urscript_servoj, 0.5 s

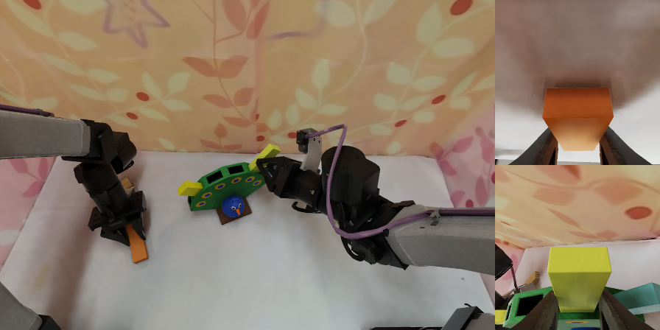R joints 38 93 28 44 -6 47, 318 -41 133, 66 65 -36, 26 -66 -71, 27. L joints -7 114 59 -62 14 -26, 205 244 19, -46 -19 -87, 38 -93 0, 28. Camera 53 3 574, 52 -1 -86, -1 -100 0
servoj([0.6622, 1.6261, 0.4905, 0.7592, -0.1084, 0.8155]) # right
rq_move(177) # right
servoj([-0.1202, 1.9822, 1.0375, -1.0871, 0.2483, -0.4481]) # left
rq_move(177) # left

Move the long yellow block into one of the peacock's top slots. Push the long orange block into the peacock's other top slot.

servoj([0.6237, 1.5760, 0.4977, 0.7011, -0.1442, 0.8006]) # right
rq_move(255) # right
servoj([-0.1197, 1.9066, 1.0831, -1.2068, 0.2481, -0.4476]) # left
rq_move(255) # left
